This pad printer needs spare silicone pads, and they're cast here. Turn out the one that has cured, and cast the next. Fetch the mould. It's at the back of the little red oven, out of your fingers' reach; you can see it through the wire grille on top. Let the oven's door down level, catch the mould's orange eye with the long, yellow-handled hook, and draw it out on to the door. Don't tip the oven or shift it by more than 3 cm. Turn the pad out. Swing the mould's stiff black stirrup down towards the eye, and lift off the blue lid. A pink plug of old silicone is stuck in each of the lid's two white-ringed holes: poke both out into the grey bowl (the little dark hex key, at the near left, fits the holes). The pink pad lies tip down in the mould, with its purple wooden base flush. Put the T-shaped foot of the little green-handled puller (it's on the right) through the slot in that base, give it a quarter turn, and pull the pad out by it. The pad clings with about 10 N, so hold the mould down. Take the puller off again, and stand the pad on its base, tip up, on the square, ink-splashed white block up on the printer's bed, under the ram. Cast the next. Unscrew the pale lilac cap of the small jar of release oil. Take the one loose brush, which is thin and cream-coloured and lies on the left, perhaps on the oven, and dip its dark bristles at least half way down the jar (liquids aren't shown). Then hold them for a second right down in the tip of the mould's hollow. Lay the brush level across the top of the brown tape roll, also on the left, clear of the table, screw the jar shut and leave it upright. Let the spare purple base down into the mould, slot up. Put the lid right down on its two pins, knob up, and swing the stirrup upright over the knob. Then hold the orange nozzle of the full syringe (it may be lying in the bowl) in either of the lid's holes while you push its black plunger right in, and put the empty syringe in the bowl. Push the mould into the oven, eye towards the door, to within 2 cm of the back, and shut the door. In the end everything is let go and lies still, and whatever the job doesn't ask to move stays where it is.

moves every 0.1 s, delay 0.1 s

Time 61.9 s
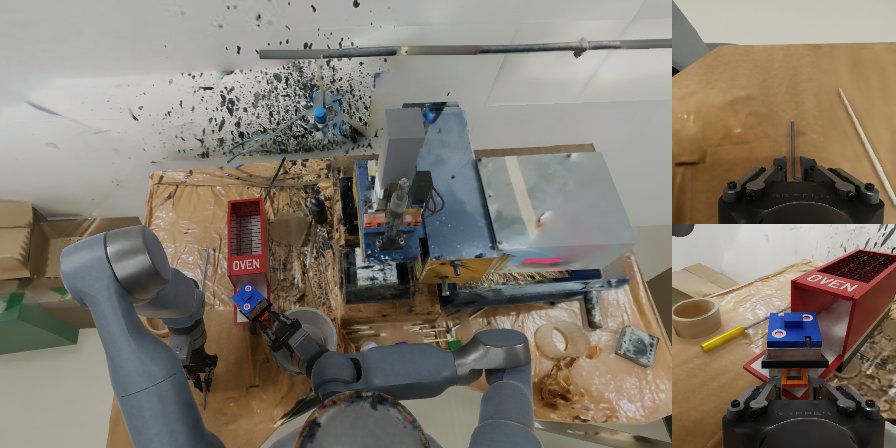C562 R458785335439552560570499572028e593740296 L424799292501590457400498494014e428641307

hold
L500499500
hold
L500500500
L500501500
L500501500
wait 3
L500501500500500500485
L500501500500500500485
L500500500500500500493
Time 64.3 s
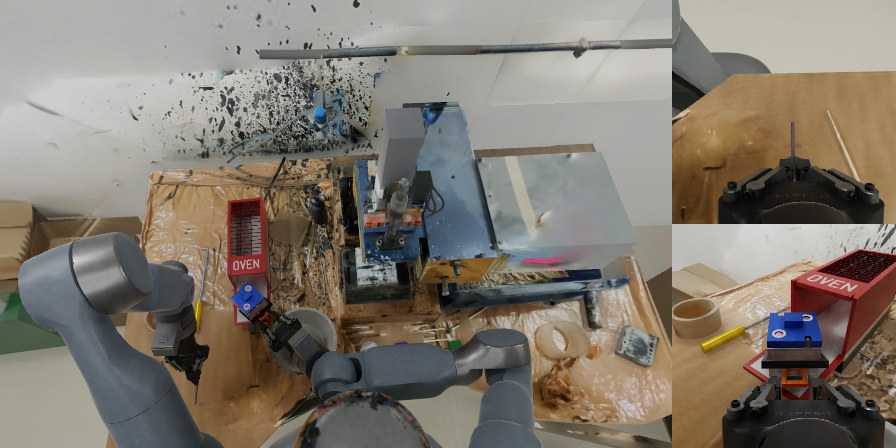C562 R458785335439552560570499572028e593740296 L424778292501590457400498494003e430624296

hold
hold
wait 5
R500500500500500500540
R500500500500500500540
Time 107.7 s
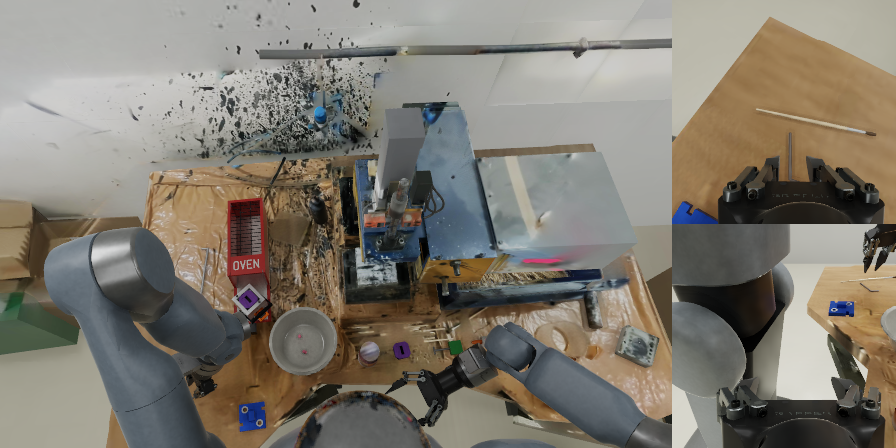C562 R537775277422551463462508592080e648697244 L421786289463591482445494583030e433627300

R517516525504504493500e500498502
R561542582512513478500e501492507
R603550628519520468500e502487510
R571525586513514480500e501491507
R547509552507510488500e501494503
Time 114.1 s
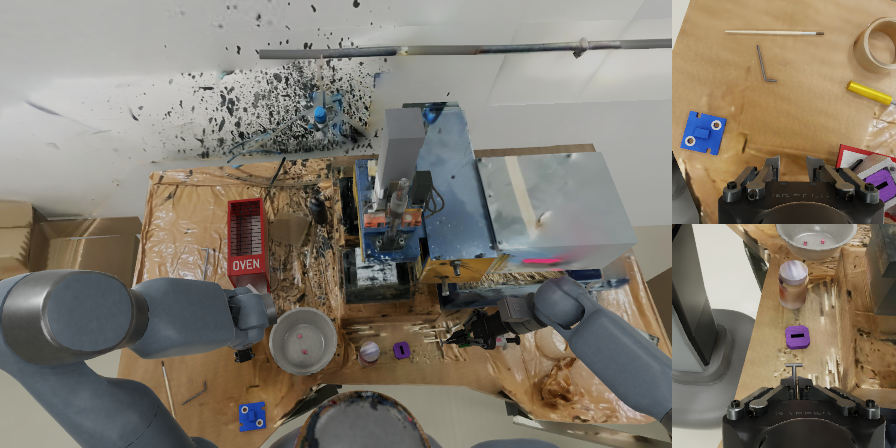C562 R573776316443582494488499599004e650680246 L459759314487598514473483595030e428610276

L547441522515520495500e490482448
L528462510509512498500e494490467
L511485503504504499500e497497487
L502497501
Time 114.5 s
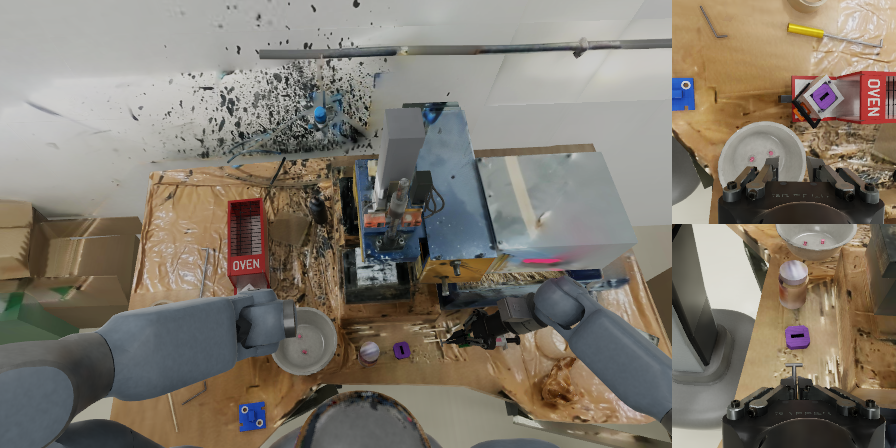C562 R573776316443582494488499599004e650680246 L472742319496596529490470595030e424604261

hold
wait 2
R488499501497506504497
R477498502494513508497
R475501500492515508497
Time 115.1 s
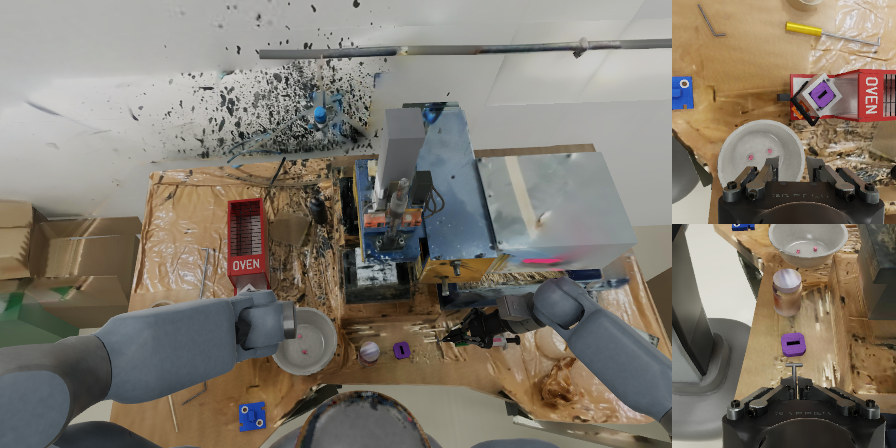C562 R568774318437578497497502600004e650681246 L472742319496595530490470595030e424604260

R476502498491515507497
R476501498491515507497
R476501497491514507497
R476500496490514507497
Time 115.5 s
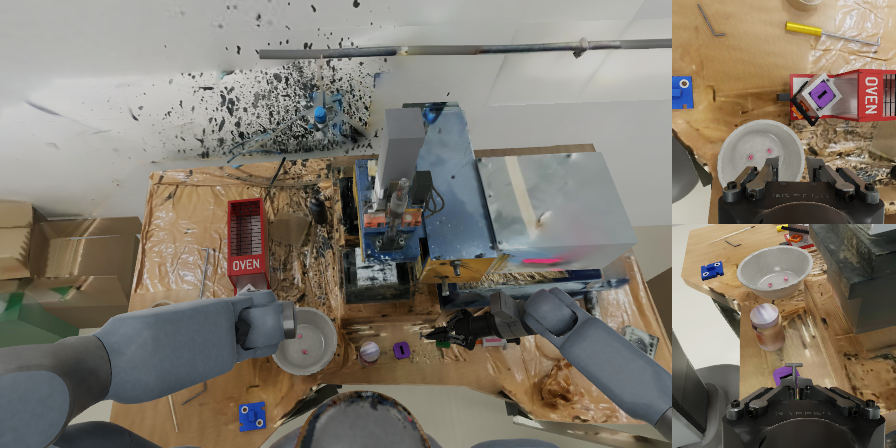C562 R558774319428570503518515597005e650682246 L472742319496595530490470595030e424604260

R476499496489514506497
R476499495489514505497
R476498494489514505497
R477498492489514505497
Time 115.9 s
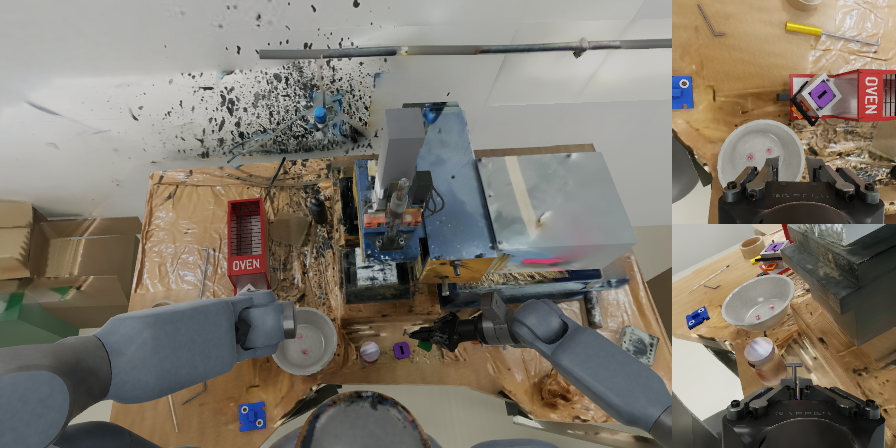C562 R548772319423563510537531587005e649684246 L472742319496595530490470595030e424604260

R477498492489514504497
R478498490488513503497
R478497491488513504497
R478497491487513504497
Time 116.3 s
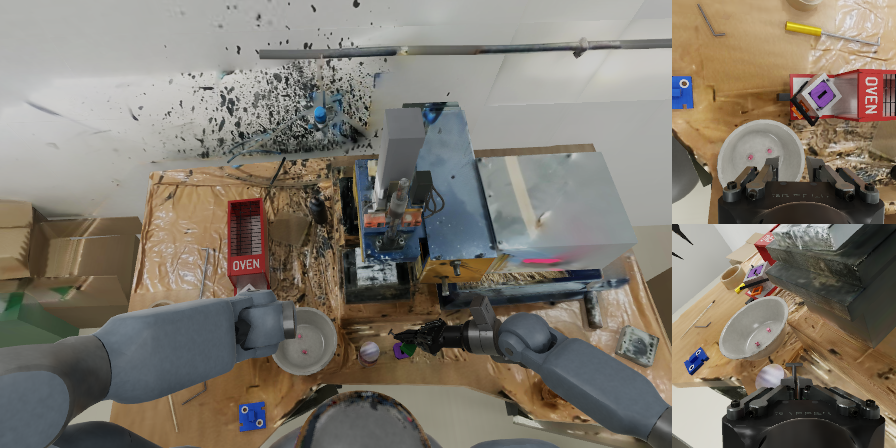C562 R538770318422560517552547571005e649685246 L472742319496595530490470595030e424604260

R478497490487513503497
R478496491487513503497
R478496491487513503497
R479497492488513503497
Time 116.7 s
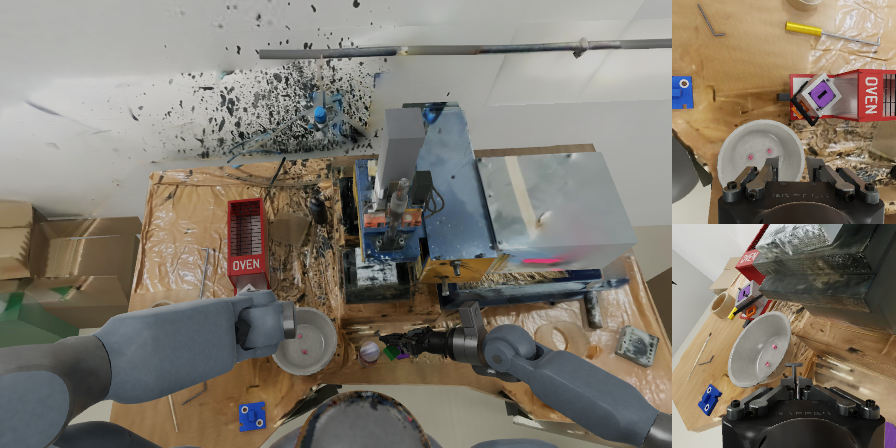C562 R530769316423559523562562548005e649689245 L472742319496595530490470595030e424604260

R478496492487512503497
R478496494487512504497
R478495495488512504497
R479496497487512504497
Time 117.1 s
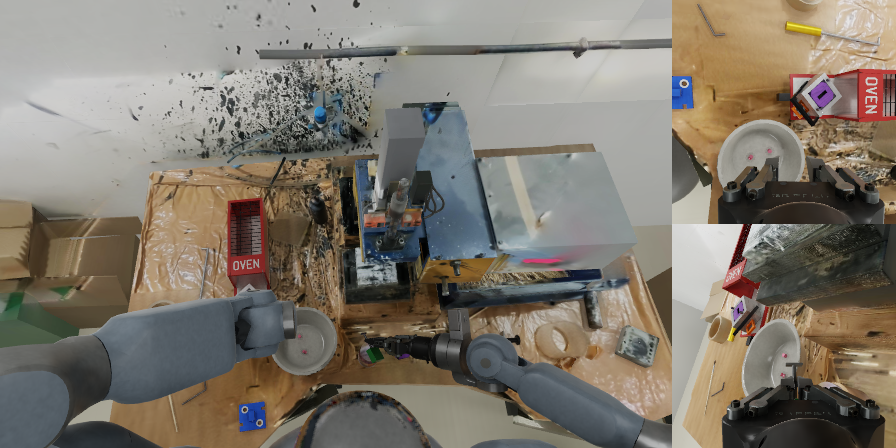C562 R521767315424559527565573523005e647699244 L472742319496595530490470595030e424604260

R478496496487512504497
R478497499487512504497
R477496497487511505497
R478497500487511505497e487530505
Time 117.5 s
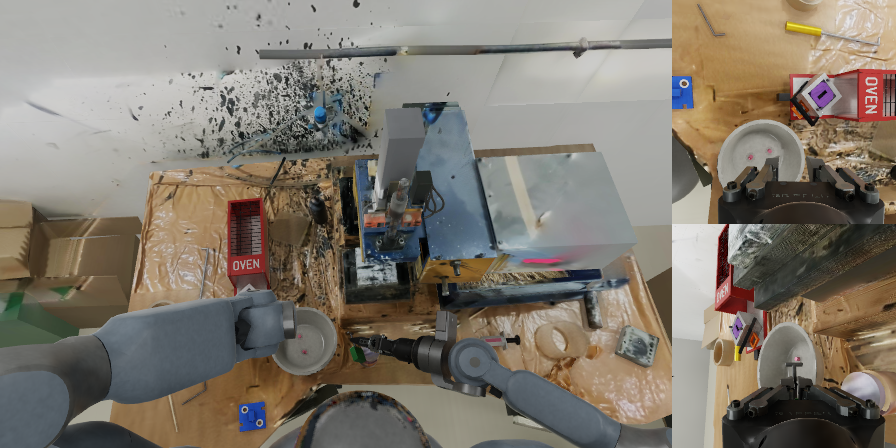C562 R513766315425560529561579496005e643712245 L472742319496595530490470595030e424604260

R478497500486511505497e485530506
R479498501486511505497
R478498501486510506497
R477499501486509506497
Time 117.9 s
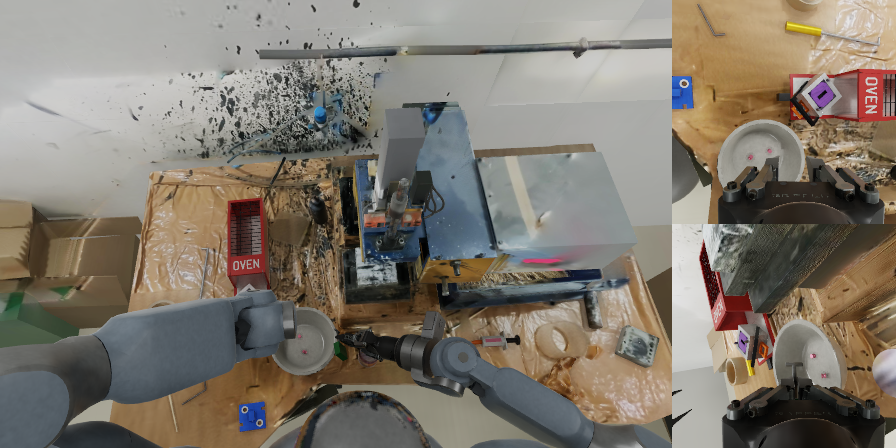C562 R504765315425559529551580470005e636726247 L472742319496595530490470595030e424604260

R478500504485509505497
R478500504484509505497
R478499505485509505497
R478500504484508505497
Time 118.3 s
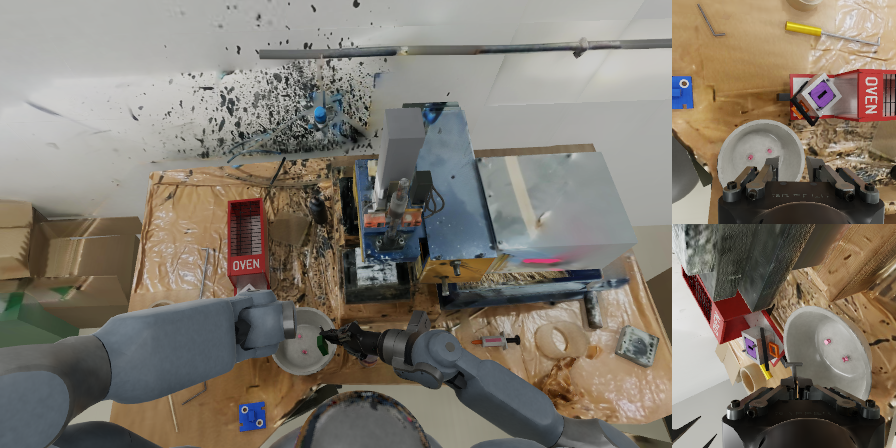C562 R494764317423559527538575446005e625739251 L472742319496595530490470595030e424604260

R478500504484507505497
R478500506484507505497e463530504
R477499505483506504497e458532502
R477498506482506504497
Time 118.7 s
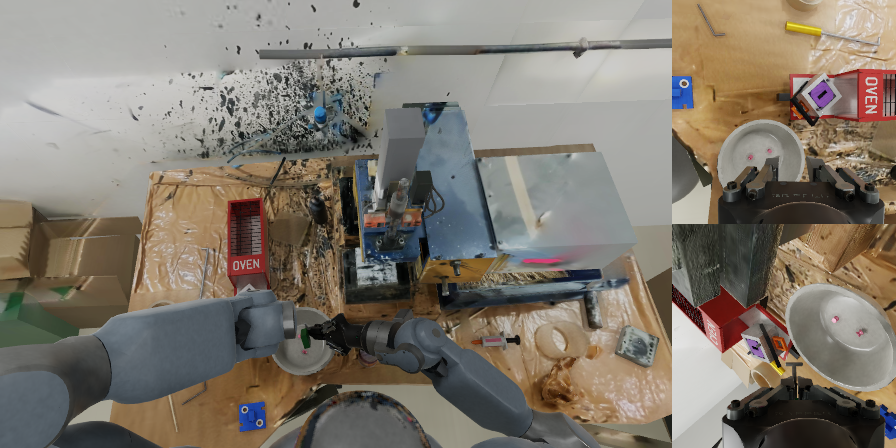C562 R485763319421558520526561425005e612750254 L472742319496595530490470595030e424604260

R477498507482506504497
R480499506484505503497e457522503
R483499505487503503497e457520497
R486499504489503503497
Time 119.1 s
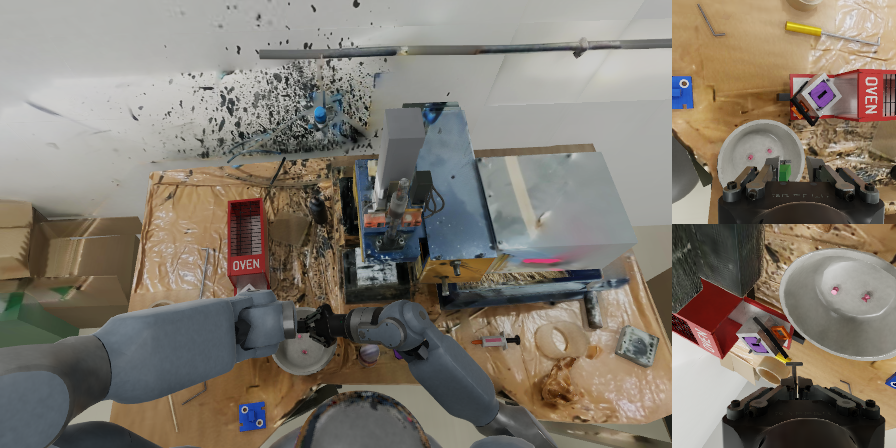C562 R476761321418557512518544412005e597758257 L472742319496595530490470595030e424604260

R493502503493502501497
R494501502495501500497e483506499
R493501501494501500497e481507498
R493500501494502501497
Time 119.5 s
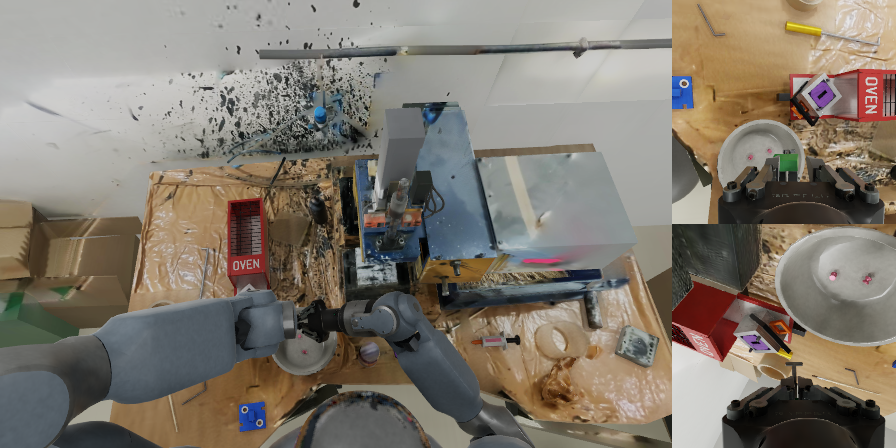C562 R472761322418556509515536408005e588762258 L472742319496595530490470595030e424604260

R495501502495502501497
R495500501495501501497
R494501501495501501497
R494501502495501500497
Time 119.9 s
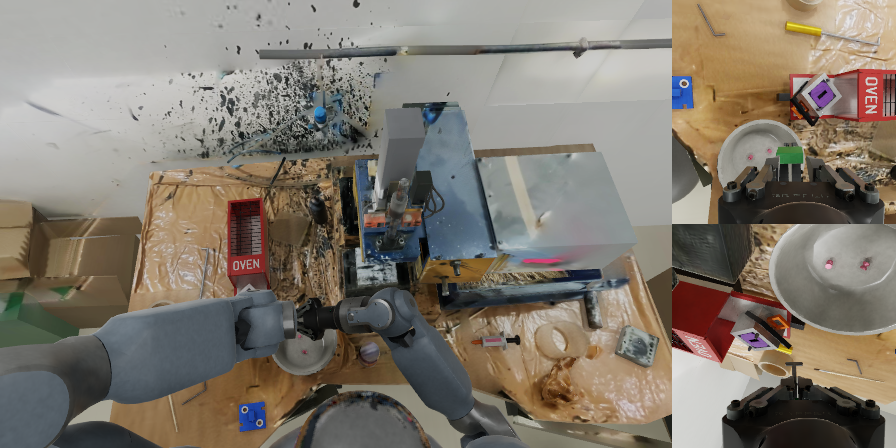C562 R470761323417555507512529405005e584763258 L472742319496595530490470595030e424604260

R497501501
hold
R500502498
R500502498
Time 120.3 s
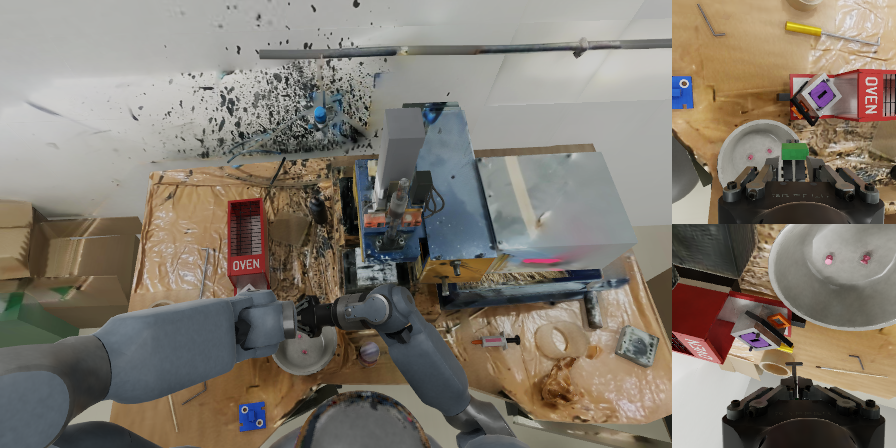C562 R469761323417555506511527404005e583763260 L472742319496595530490470595030e424604261

R500501498
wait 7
L500508503499500501526
L500514506499499501526
L501515506499499500518e528494516
L500510503499499500505e529492507
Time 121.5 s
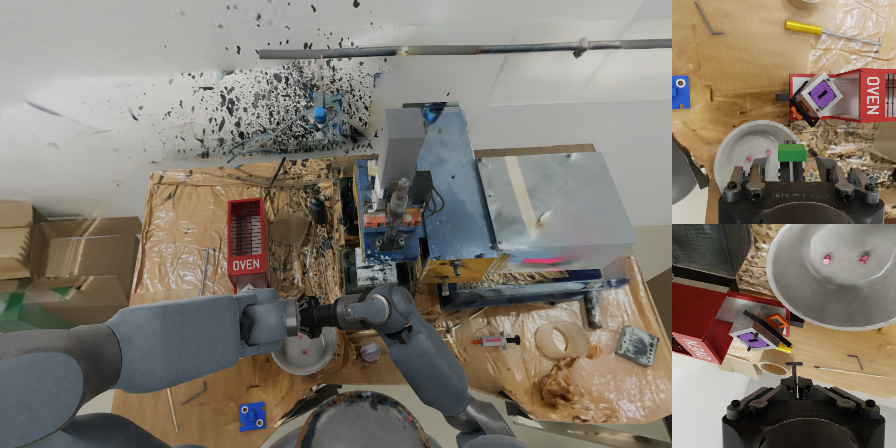C562 R469761323417555505511527404005e583763260 L473747320497596528490471595055e427604265

L497507504
L499507504
L499508501
L499507501
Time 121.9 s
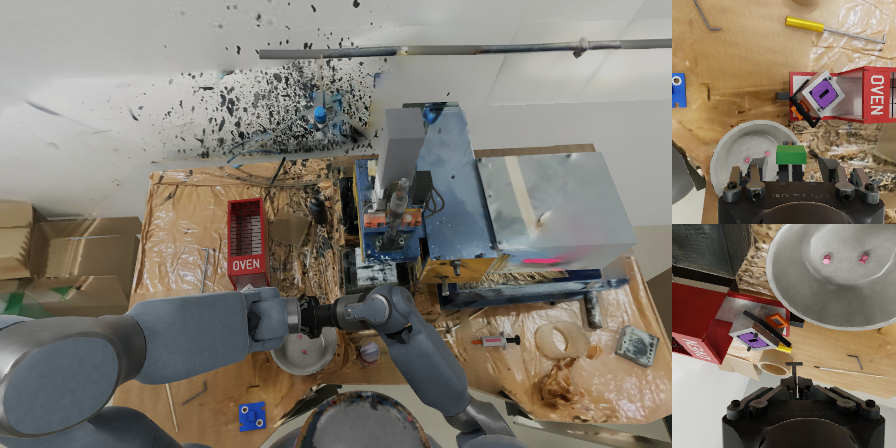C562 R469761323417555505511527404005e583763260 L473749322496596529489471595056e433603268

L499507501
L499506501
L499506501
L499506501
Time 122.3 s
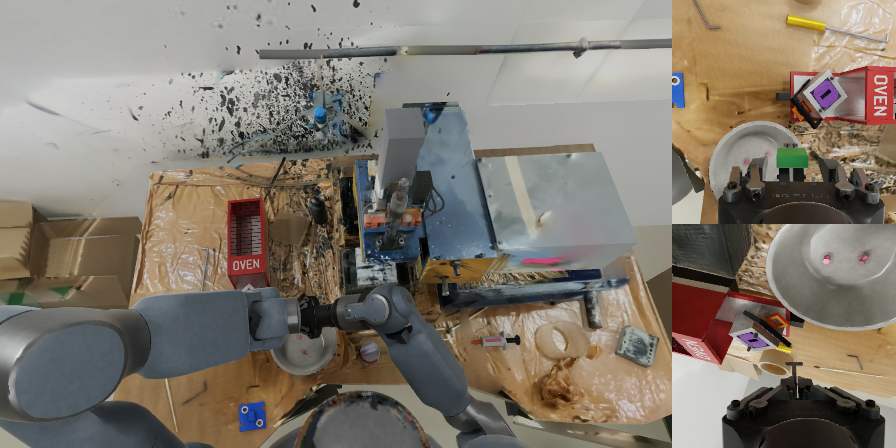C562 R469761323417555505511527404005e583763260 L472751322496596529489471595056e433604270

L500504500
hold
hold
hold
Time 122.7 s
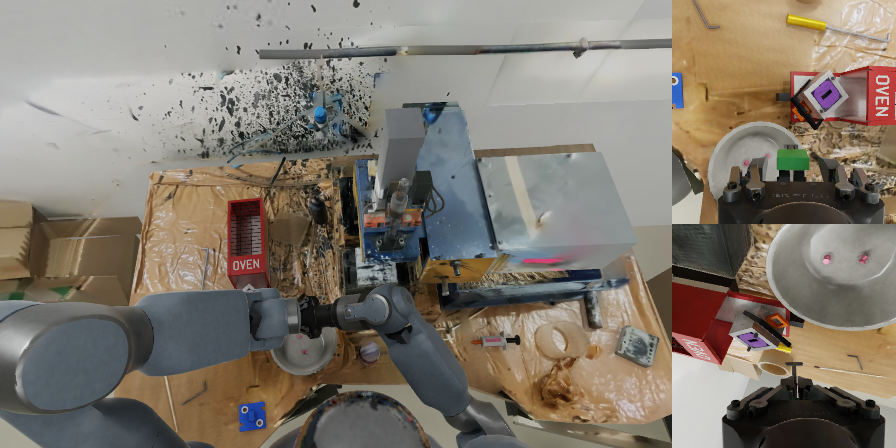C562 R469761323417555505511527404005e583763260 L472752322495596528489471595056e434605271

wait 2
L500500500500500500460
L500500500500500500460
L500500500500500500460
L500500501500500500468
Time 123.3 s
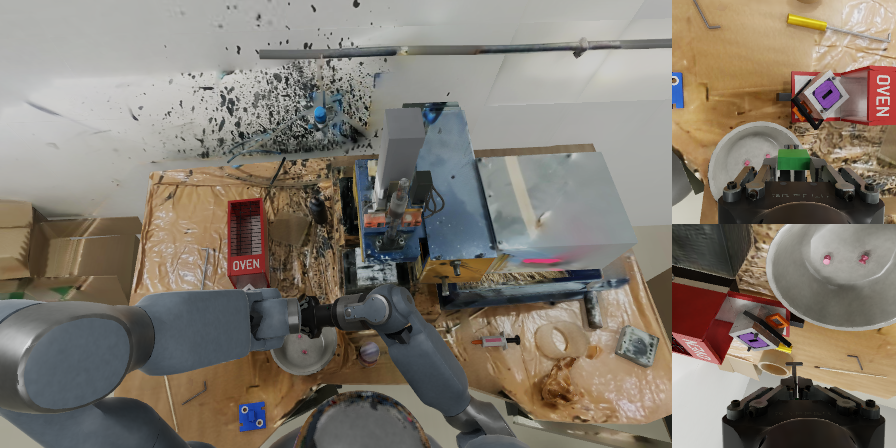C562 R469761323417555506511527404005e583763259 L472752322495596528489471595033e434605271

L500500501500500500468
L500500500500500500468
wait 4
R500500500500500501540
R500500500500500501540
R501500502500500500538
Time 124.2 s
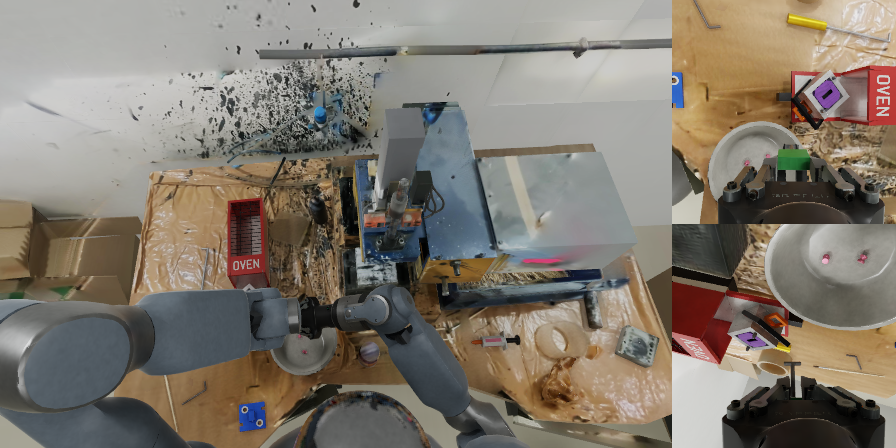C562 R469761323417555505512526404031e583763259 L472753322495596528489471595033e434605272

R501499503501501500519
R511493503501501500507
R521486501
R526482502
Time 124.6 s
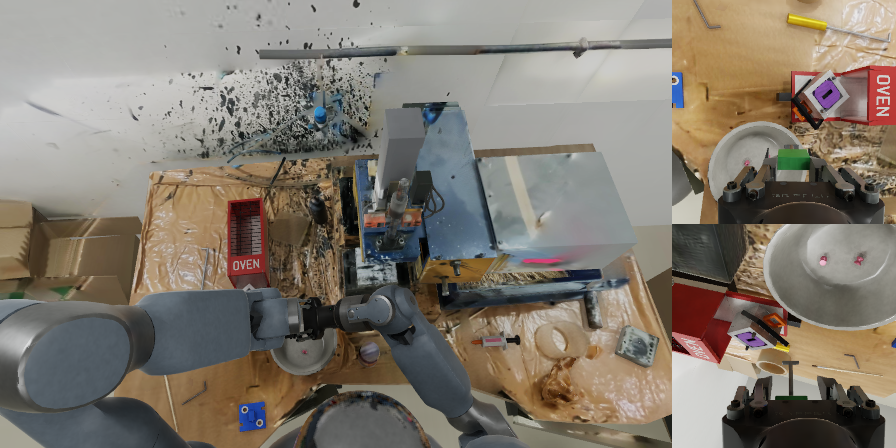C562 R473759322417555505512527404049e585762259 L472753322495596528489471595033e434605272

R525482501
R515490502
R505496503e498501499
Re495502499
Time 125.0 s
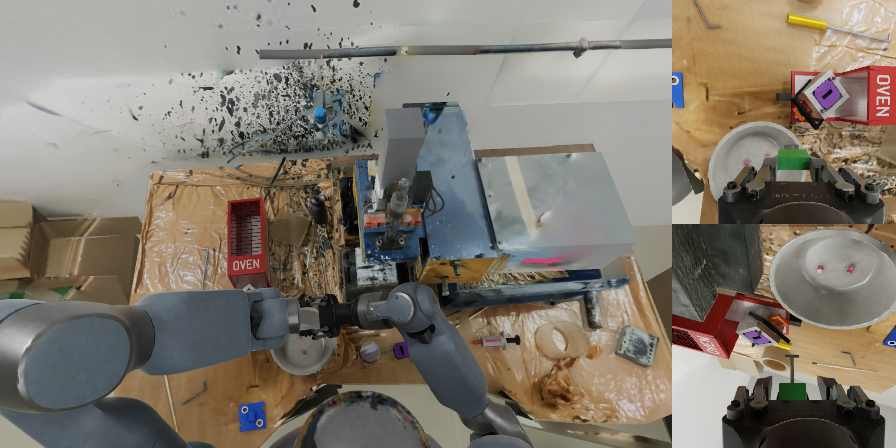C562 R480754322417556505512527404049e589761258 L472753322495596528489471595033e434605272

R499498502
hold
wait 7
L497501504499497500490e500501502
L489503512496490499490e498505508
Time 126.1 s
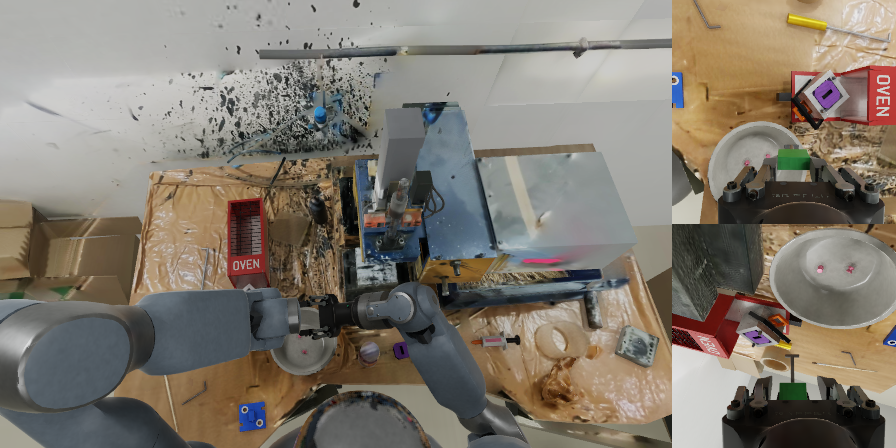C562 R480754322417555506511527404050e588762258 L472753323495596528488472595034e434606273

L478507522493480497490e495510516
L470509531491473495490e492514521
L465510535490470494490e491517524
L464510536491469494490e491518524
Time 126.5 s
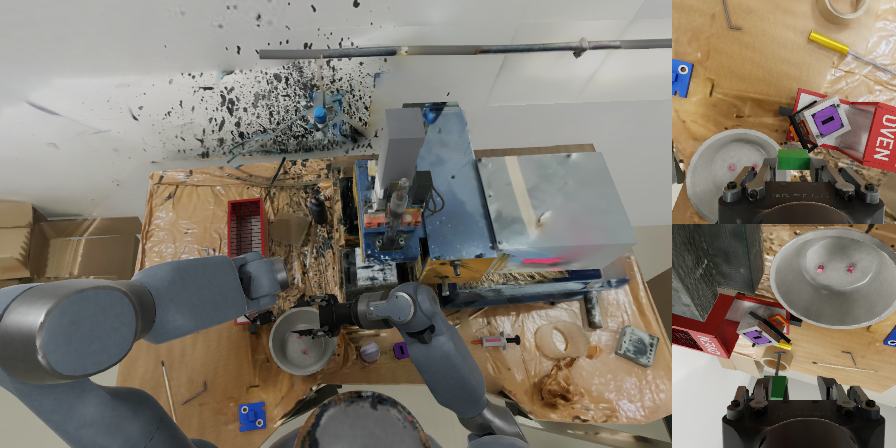C562 R480754322417555506511527404050e588762258 L461756333493599512454487588034e432610279

L466508533493472494490e492518522
L472506528495478494490e493515517
L482503519497486496490e495510511
L492502509499494499490e498505505
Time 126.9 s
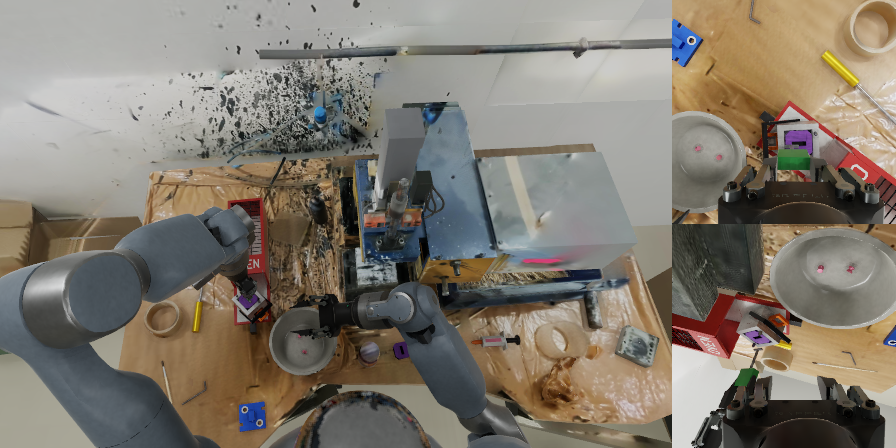C562 R480754322417555506511527404050e588762258 L450759344499600501428498570034e430615286

L498501502
hold
hold
hold
R497502500507497499537
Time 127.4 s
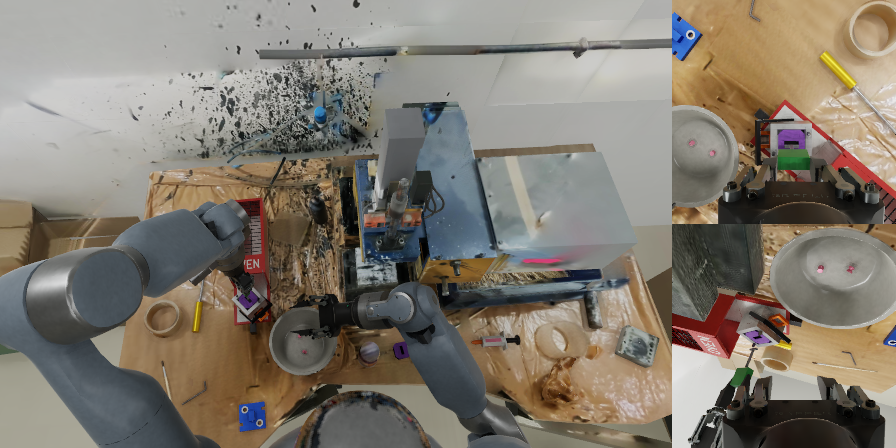C562 R480754322417555506511527404050e588762258 L450759345499600501427498569034e430616287

R494503500514495497537
R492503497516493496526
R492502497517493496508
R492504498517493496500
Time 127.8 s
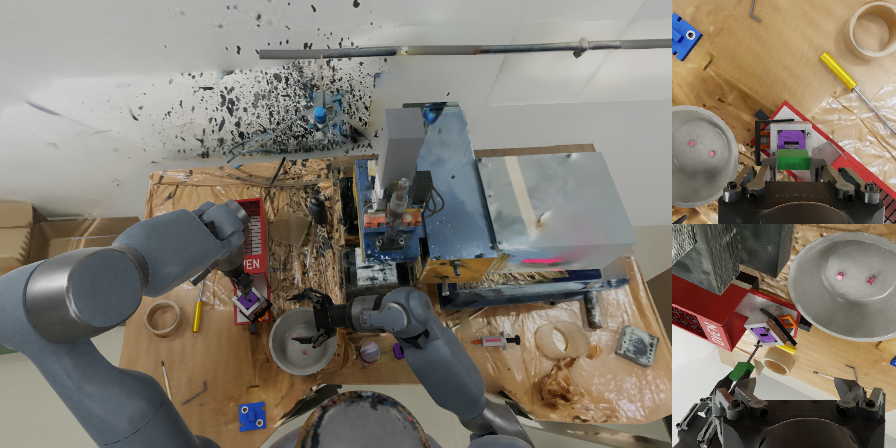C562 R477755323419558512520547414086e590761260 L450759344499600501427498569034e429616287

R491504497517492496500
R491505499516492496500e512492513
R490505500516491496500e513491515
R491507501516491495500
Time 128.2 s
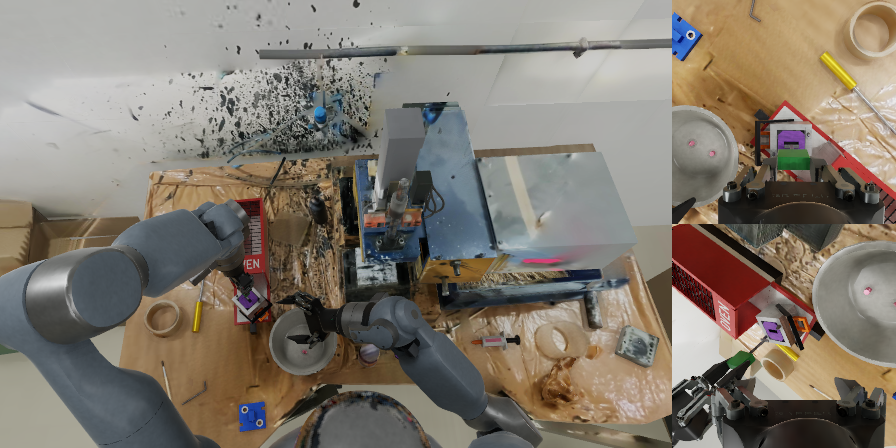C562 R473757323421559518533565431086e593759263 L450759344499600501427498569034e429616287

R491508501515492496500
R491508501515492496500
R491509502516492495500
R491508503516491495500
